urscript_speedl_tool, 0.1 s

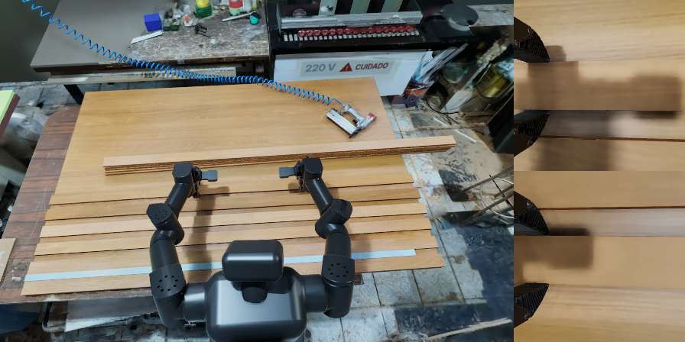R 223 1408 729, -1 99 13, -7 -13 99, 56. L -318 1404 696, 0 99 11, 6 11 -99, 56. Camera 1424, 0 87 50, 100 0 0

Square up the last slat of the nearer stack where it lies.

speedl(in_tool([0.000, 0.000, 0.000, 0.00, 0.00, 0.00]), a=5) # right
rq_move(134) # right
speedl(in_tool([-0.003, -0.001, 0.007, 0.00, 0.00, 0.00]), a=5) # left
rq_move(136) # left
